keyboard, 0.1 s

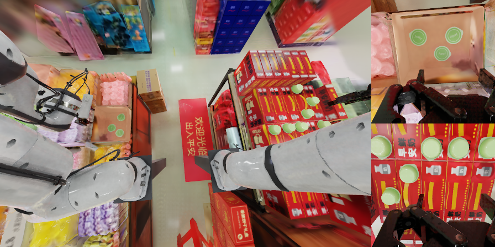R 778 473 237, -1 100 1, -99 -1 -12, 88. L -591 742 236, 0 100 1, 3 1 -100, 87. Camera 1094, 5 97 26, 100 -5 0

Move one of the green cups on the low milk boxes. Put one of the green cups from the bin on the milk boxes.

R> d3 f1 s1 L> a1 f2
